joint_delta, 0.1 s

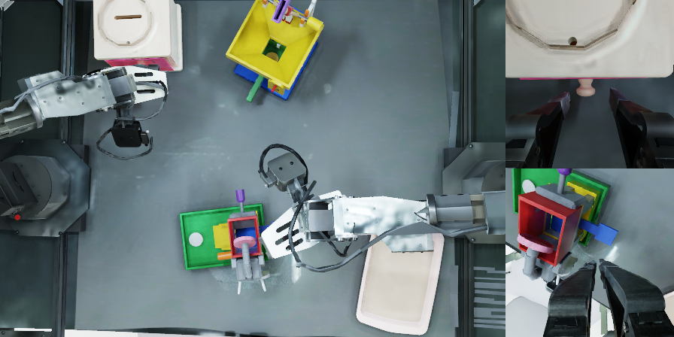R joints 5 3 15 9 52 64, -73 -42 151, -16 31 -94, 43 -84 -34, 0. L joints 33 -5 44 27 43 102, 227 247 73, 34 1 -94, 5 -100 0, 45. Camera 6 -4 876, 5 3 -100, 1 -100 -3

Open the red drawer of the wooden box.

L512510508510483495501
